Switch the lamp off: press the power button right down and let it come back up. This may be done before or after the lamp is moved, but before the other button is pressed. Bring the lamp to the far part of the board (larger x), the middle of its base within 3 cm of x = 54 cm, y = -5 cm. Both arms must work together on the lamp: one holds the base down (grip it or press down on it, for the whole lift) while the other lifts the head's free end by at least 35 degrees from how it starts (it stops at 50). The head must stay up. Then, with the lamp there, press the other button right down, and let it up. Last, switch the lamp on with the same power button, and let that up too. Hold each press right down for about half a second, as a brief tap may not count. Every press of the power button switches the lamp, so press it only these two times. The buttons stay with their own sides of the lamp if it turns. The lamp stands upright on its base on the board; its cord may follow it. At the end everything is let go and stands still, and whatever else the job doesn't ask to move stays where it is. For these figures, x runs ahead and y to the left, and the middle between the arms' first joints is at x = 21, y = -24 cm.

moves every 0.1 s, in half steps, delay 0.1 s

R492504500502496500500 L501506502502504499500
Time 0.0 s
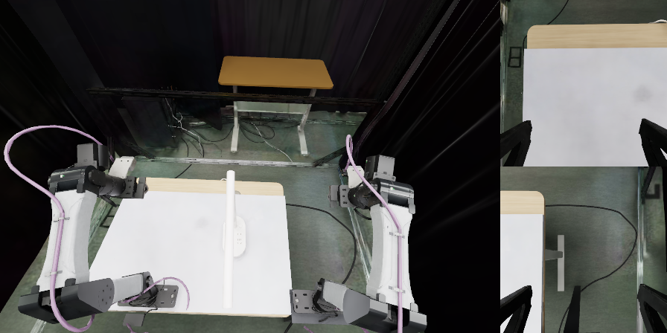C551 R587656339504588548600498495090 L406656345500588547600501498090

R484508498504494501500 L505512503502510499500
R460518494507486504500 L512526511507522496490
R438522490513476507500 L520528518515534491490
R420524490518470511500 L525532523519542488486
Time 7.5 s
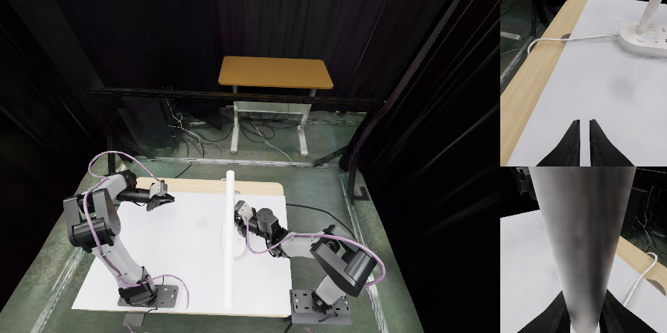C551 R487695342420528552555501584021 L425701360581556517522498402007

R500436498
R500438498503498505490
R496440499506498510490
R491440502509498513490
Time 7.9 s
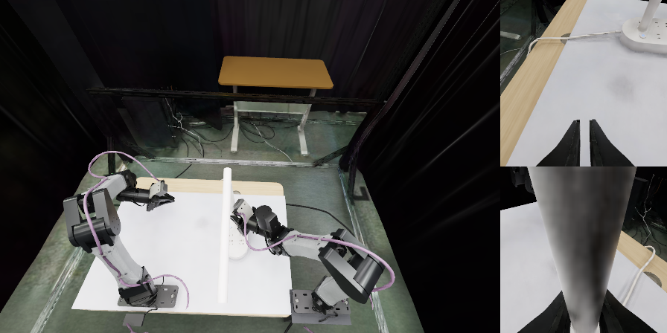C551 R488695342422535552556501583021 L425701360581556517522498402007

R491440502511498515490
R491440502511498515490
R491440502511498515490
R491442502511498515490
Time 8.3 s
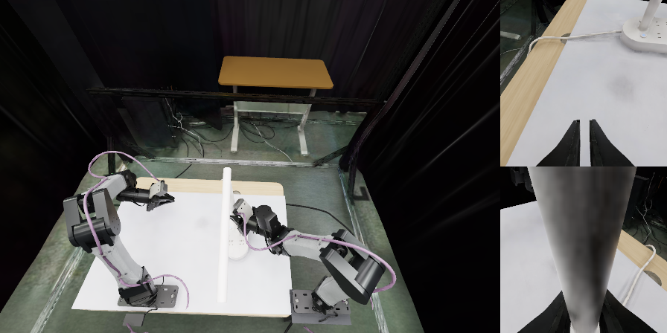C551 R488695342422536552556501583021 L425701360581556517522498402007

R491444504511498515490
R490446506511498515490
R488456505511498513490
R490464506510498511490
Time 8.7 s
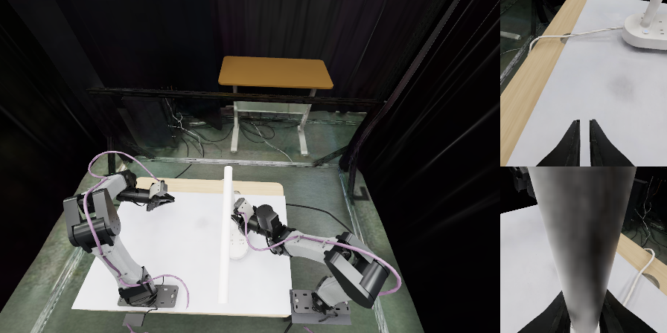C551 R488691342421533552556502583021 L425701360581556517522498402007

R491472504508498508490
R493478502506498508490
R495484503505498505490
R497488503
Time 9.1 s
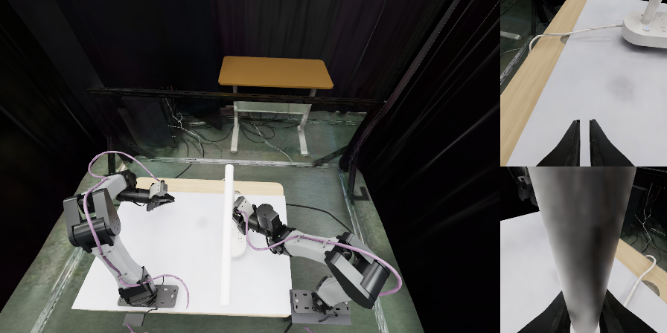C551 R487689342420529552555501583021 L425701360581556517522498402007

R500494502
hold
hold
hold
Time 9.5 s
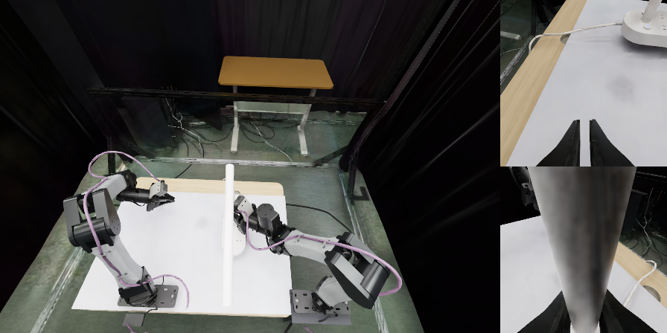C551 R487687342419528552555501584021 L425701360581556517522498402007

hold
R490504508
R478504513
R455506530500504498490
R436518541499506498490
R438530540495506495490
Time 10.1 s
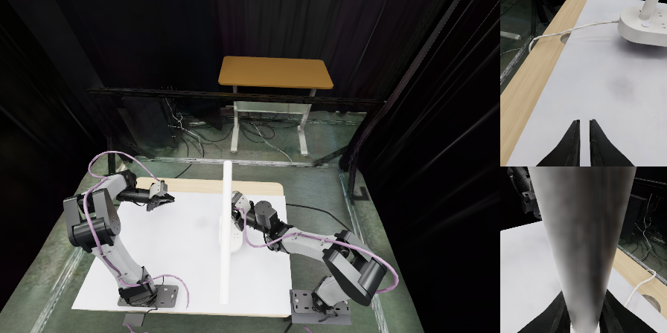C551 R481684345419525552554500584021 L425701360581556517522498402007

R440534542495508495490
R441530547495510495490
R436528550497512495490
R432532549495512495490
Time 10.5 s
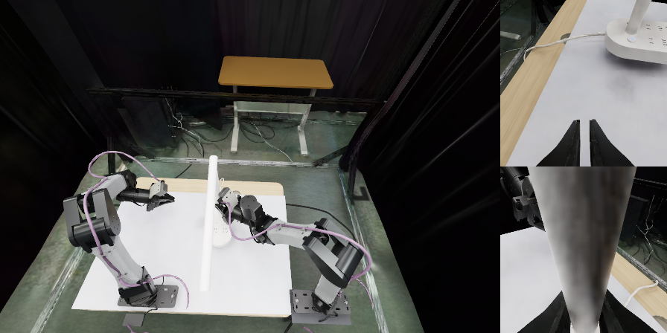C551 R470685352419524553555500583021 L425701360581556517522498402007

R434538549494512492490
R436542548492512492490
R438548548492512490490
R441550547492512490490
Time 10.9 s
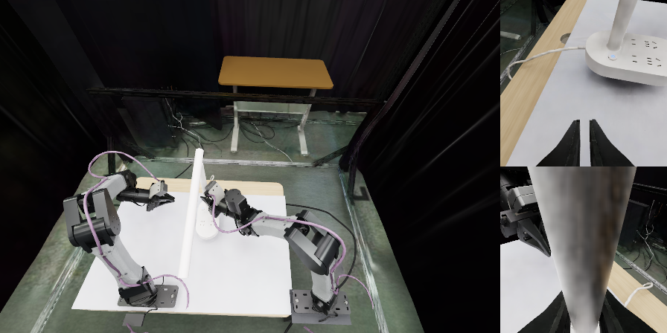C551 R457685359420523555556501583021 L425701360581556517522498402007

R448550542492510490490
R461560533492510490490
R473564526492510490490
R480566520492508490490
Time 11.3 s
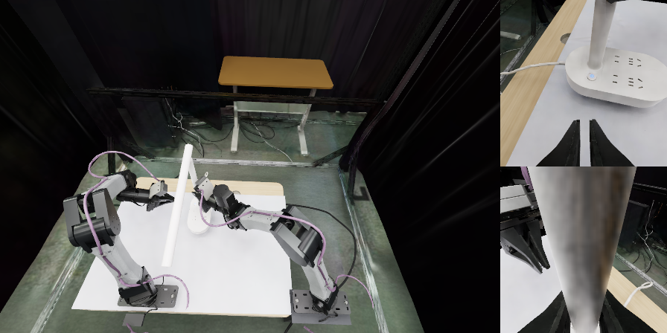C551 R449688365421523556558501581021 L425701360581556517522498402007

R488566515492508490490
R493560511494506490490
R496552507496506493490
R496546507495506495490
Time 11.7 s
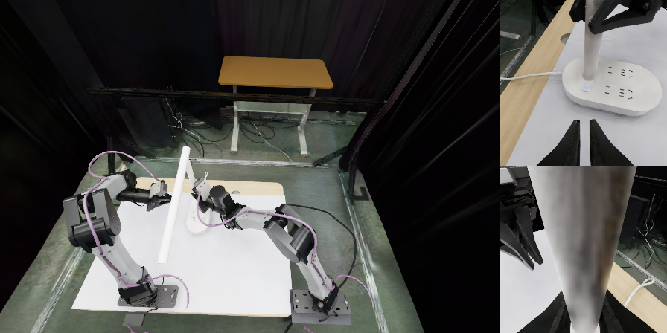C551 R447694366422526556559501581021 L425701360581556517522498402007

R496542507497506495490
R496540507499506496490
R496544507499506496490
R499544506497506495490
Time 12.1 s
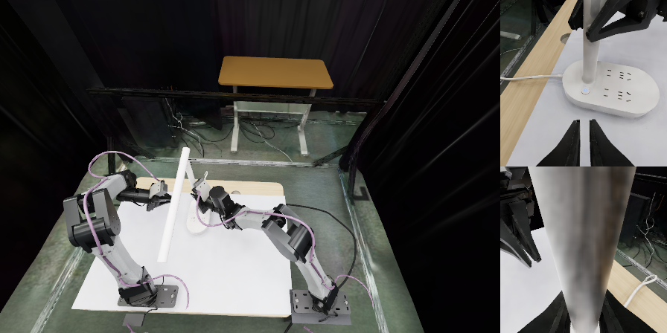C551 R447695367422525557559501581021 L425701360581556517522498402007

R499546504498506493490
R501546502496506491490
R501546502496506491490
R501546502496506491490
R501546502496506491490
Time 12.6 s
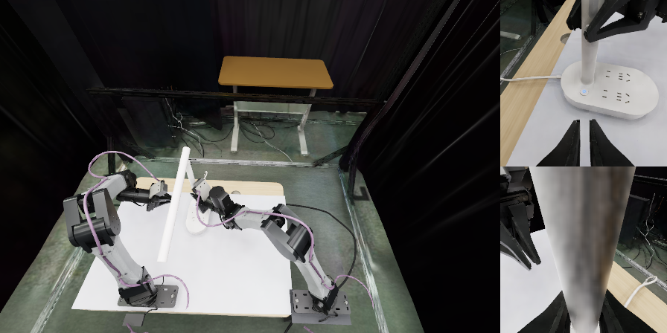C551 R446695367422525557559502581021 L425701360581556517522498402007

R501546502496504491490
R504544501496502491490
R506542500496502491490
R509542498494502490490
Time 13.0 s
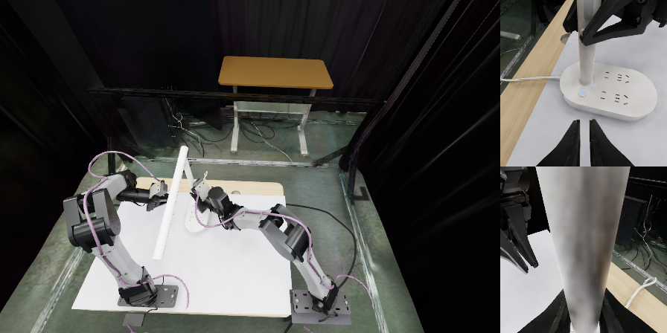C551 R445695368422523559560501580021 L425701360581556517522498402007

R509540496494500490490
R509540496492500490490
R509540496492500490490
R509538496492500490490
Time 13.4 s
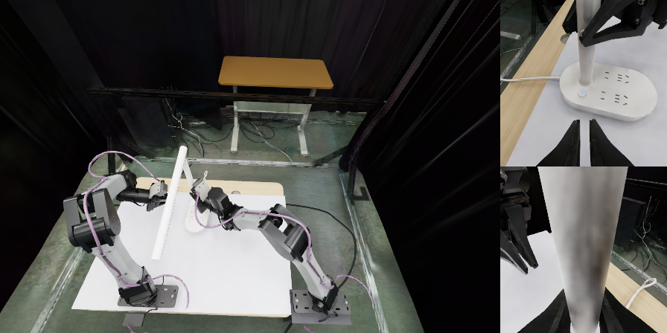C551 R445695368422522559561501580023 L425701360581556517522498402007

R509538496492500490490
R509536496492500490490
R507536496492500490490
R507536496494500490490
R507534496494500490490
R507534496494500490490
R507534496494500490490
R505532495494500492490
R505532495494500492490
R505528495494500492533
R505524495494500492533
R518516486494500492527
R523476483
R533432469508498510500 L505502503
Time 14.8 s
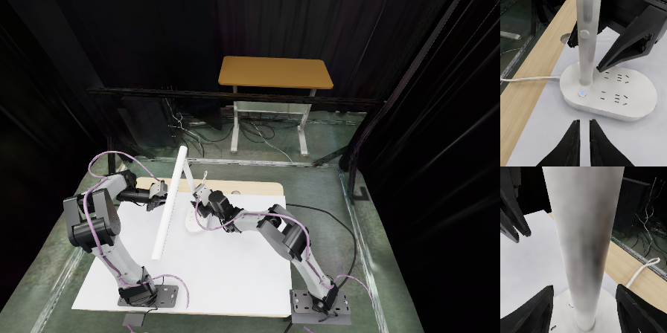C551 R449709364426536556561501579052 L425701360581556517522498402007

R537392460514496518500 L511502505
R531358460518494525500 L515504506
R506350483521494530491 L513502505
R492350473523488533491 L522504510
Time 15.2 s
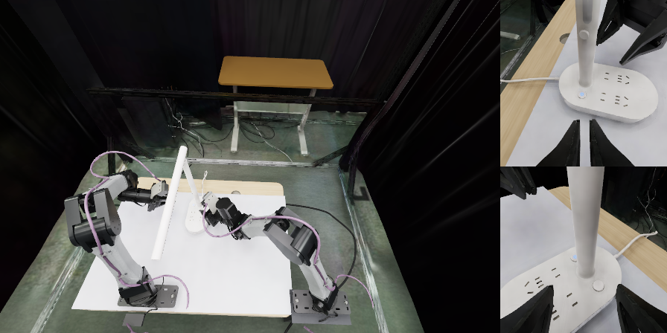C551 R458707357427539555561501579049 L427702360581556517521498402007

R489358454522482535494 L531506516
R492362434520476534500 L543508519
R482364450520478534490 L530500518
R474354448521476538490 L526500521
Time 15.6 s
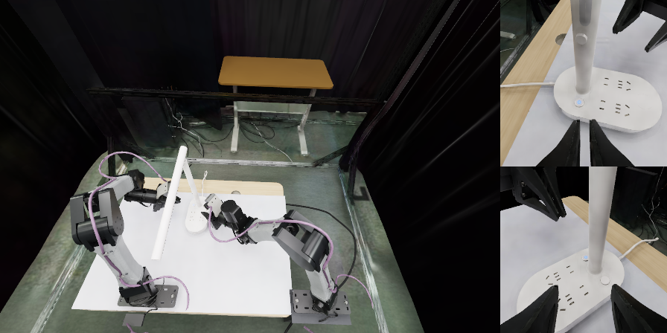C551 R460701349421534550554503584037 L433705361581557514520496402007

R474352440521474538495 L527500523506496500500
R479352422521468538500 L533504523506496500500
R476360440520474536500 L528498520506498500500
R478372463518482534500 L516492519506498500500
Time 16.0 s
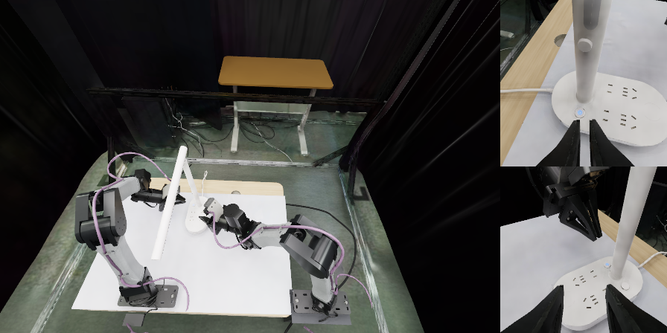C551 R459695341414529542546505589035 L437708362581557514520495402007

R482374458518480534490 L510496519508496500500
R485372438518476536490 L513504516506498500500
R484356417519468540494 L517512515506498500500
R483360436519474538500 L515506514
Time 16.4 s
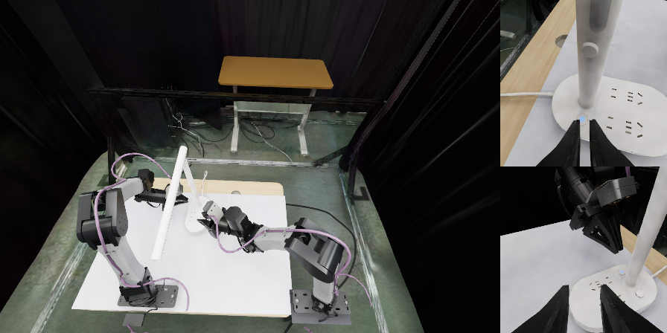C551 R458691334410524536538506592026 L438709363581557516521497402007

R486374459516482535500 L509504513
R489378454516480533490 L503502511
R492374434516476535490 L504506509
R491360413517470539494 L506510508
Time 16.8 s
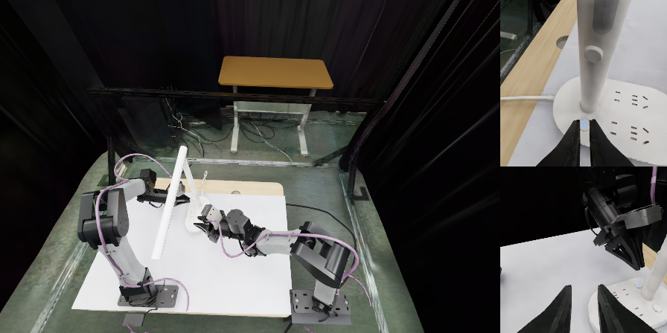C551 R457685327406519528530506595016 L439710364581557517522498402007

R491364432517474537500 L506508508
R493380455514482535500 L506506508
R496388458512482532492 L504502507
R499388448512480532492 L503500505
